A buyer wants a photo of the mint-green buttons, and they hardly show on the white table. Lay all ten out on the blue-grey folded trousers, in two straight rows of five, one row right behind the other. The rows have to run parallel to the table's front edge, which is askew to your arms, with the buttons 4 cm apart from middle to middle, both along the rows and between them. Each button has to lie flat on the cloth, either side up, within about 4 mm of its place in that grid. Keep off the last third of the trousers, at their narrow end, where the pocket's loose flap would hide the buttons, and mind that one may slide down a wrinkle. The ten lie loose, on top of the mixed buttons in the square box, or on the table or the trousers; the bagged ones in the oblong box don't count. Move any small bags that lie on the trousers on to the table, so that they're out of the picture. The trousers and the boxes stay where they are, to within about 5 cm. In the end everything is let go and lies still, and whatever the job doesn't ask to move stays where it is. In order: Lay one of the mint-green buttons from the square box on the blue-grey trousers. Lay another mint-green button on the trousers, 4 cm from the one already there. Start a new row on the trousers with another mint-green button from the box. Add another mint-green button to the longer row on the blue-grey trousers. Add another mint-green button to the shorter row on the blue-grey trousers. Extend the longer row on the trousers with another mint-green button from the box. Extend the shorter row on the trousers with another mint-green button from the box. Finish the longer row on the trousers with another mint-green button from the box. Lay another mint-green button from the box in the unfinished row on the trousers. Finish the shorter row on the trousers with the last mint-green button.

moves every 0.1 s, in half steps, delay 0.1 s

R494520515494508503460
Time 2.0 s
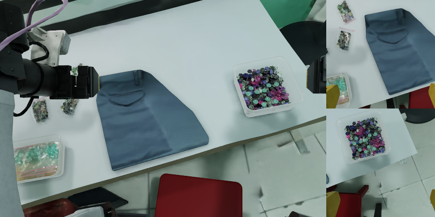C562 R573608315504587549600499493094 L436607324503588547600499495094

R488540531489516505460
R480574556481528508460
R479594576477540511467
R479608594475552511477
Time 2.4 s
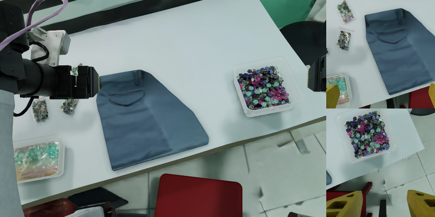C562 R568617320503592539599503487030 L436607324503588547600499495094

R480612604475560511493
R478612602475562509500
R479604598477562509500
R479584594483558508500
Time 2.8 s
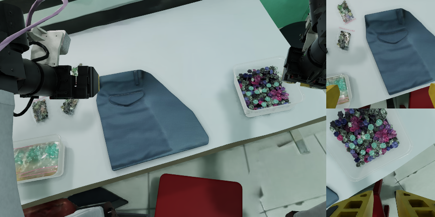C562 R563638335505598517592502462023 L436607324503588547600499495094

R480572586487554507500
R482568574487550507500
R483568562485544506500
R487568545483540506500
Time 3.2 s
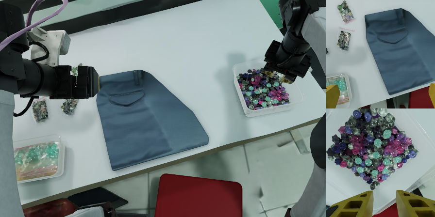C562 R560650347504600508582501443023 L436607324503588547600499495094

R489566527483534508500
R491560507487526507500
R492552501491516505500
R496544498496510504500
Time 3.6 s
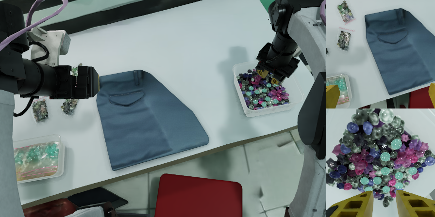C562 R559661352502600501573499431023 L436607324503588547600499495094

R496544498496506502500
R498536498
R498524500
R498518500
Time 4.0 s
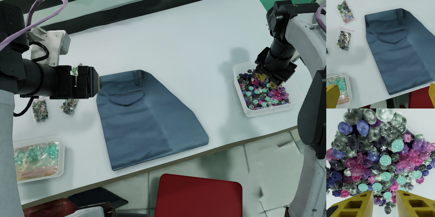C562 R559664352502600501571499430023 L436607324503588547600499495094

R498518496
R499518494
R499516494494502501500
R499516494494502501500
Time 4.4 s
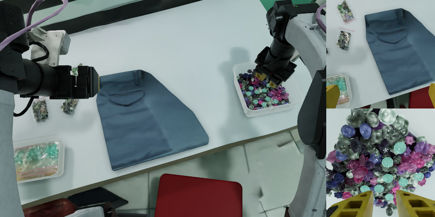C562 R559664352502600502571500430023 L436607324503588547600499495094

R499516494494502501500
R497516494494502501500
R497516494494502501500
R499516494494502501500
R499516494494502501500
R497516494494502501500
R499516494494502501500
R499516494494502501500
R499516494494502501500
R499516494494502501500
R497516494494502501500
R499514494
R499510494
R499506494
R499504494
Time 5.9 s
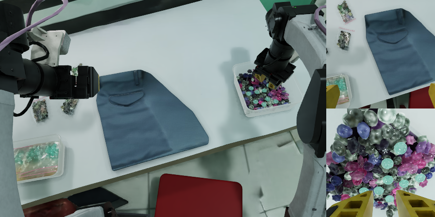C562 R559666352502600500571499429023 L436607324503588547600499495094

R498504496
R498504496
R498504496
R501516494498500500505
R503526490498500500505
R505528491
R507522495
R506514501
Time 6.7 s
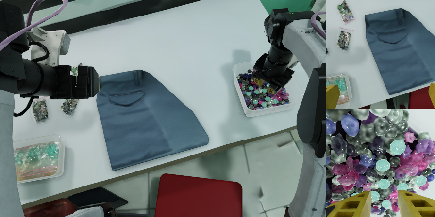C562 R559670350502600498571497429027 L436607324503588547600499495094

R504508500
R504506500
R504506502
R504506500
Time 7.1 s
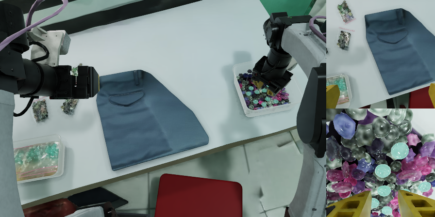C562 R559672350502600498571498429027 L436607324503588547600499495094

R504506500
R504506500
R504504500
R504504498
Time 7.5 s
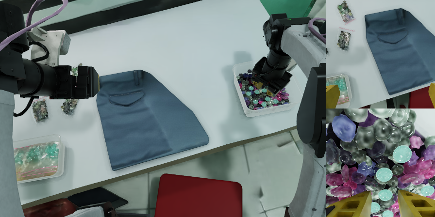C562 R559673350502600499571498429027 L436607324503588547600499495094

R504502496
R504502496
R504502496
R504502496
R504502496
R504502496
R504502496
R504502496
